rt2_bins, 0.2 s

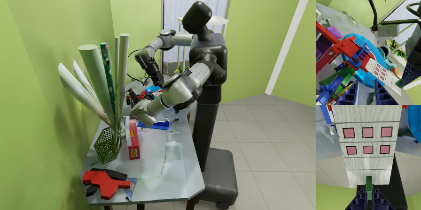R 227 25 235, -44 0 -90, 2 -100 -1, 8. L 328 155 254, 21 -95 -21, -64 -30 70, 23. Camera 58 1124 886, 17 -81 -57, -98 -20 0

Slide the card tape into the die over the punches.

0 131 128 127 128 128 128 255 128 128 128 128 128 128 195
